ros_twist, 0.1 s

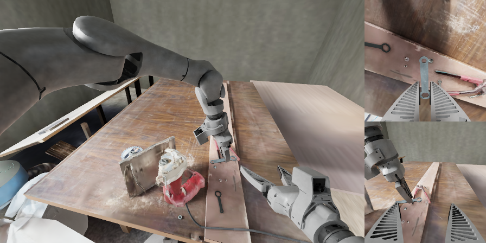R 220 -247 190, 93 3 -36, 2 -100 -3, 119. L 357 -172 105, 5 -32 -95, 98 20 -2, 24. Base. Camera -116 26 604, 84 0 -54, -1 -100 0

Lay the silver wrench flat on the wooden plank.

right_twist: {linear: {x: 0.000, y: 0.000, z: 0.000}, angular: {x: 0.00, y: 0.00, z: 0.00}}
right_gripper: {position: 0.119}
left_twist: {linear: {x: -0.061, y: -0.049, z: -0.126}, angular: {x: 0.00, y: -0.06, z: -0.42}}
left_gripper: {position: 0.014}
cmd_vel: {linear: {x: 0.000, y: 0.000}, angular: {z: 0.00}}
